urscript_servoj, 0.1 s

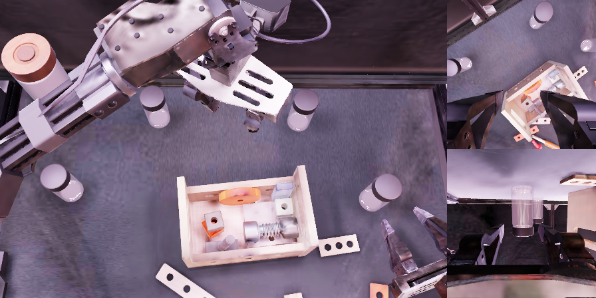R joints 32 12 77 102 -76 0, 134 -284 78, 91 34 -24, -35 94 1, 52. L joints 28 37 -54 1 99 -33, 249 -6 232, 8 -14 -99, -51 -86 8, 52. Camera -6 5 752, 36 0 -93, 0 -100 0
servoj([0.5644, 0.2099, 1.3363, 1.7851, -1.3321, -0.0085]) # right
rq_move(6) # right
servoj([0.4922, 0.6386, -0.9466, 0.0185, 1.7258, -0.5762]) # left
rq_move(3) # left

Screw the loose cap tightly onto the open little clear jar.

servoj([0.6016, 0.1879, 1.3359, 1.8259, -1.3399, -0.0363]) # right
rq_move(0) # right
rq_move(0) # left
